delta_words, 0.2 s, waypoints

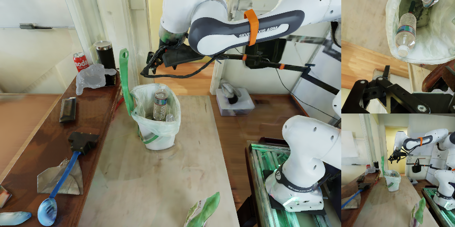R -27 382 648, -18 93 33, -91 -3 -42, 85. Camera 726, 0 69 72, 100 0 0

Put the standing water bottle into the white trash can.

R right 8 up 26 near 7 tipnear 9 ccw 2 tipright 6 open 3
